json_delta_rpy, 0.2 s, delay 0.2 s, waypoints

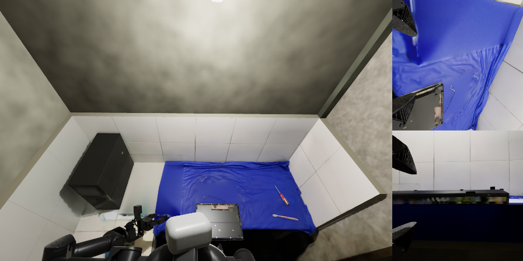R 183 -196 15, 100 -2 0, 0 0 -100, 81. L 331 192 149, 58 -58 -58, -27 -80 53, 92. Camera -45 -29 1367, 70 0 -72, 1 -100 1

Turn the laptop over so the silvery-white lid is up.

{"right": {"position": {"x": 46.7, "y": -2.0, "z": -0.1}, "rotation": {"roll": 0.1, "pitch": -0.3, "yaw": -0.1}, "grip": 0.75}, "left": {"position": {"x": -0.8, "y": 0.1, "z": 0.1}, "rotation": {"roll": 0.1, "pitch": 0.0, "yaw": 0.0}}}
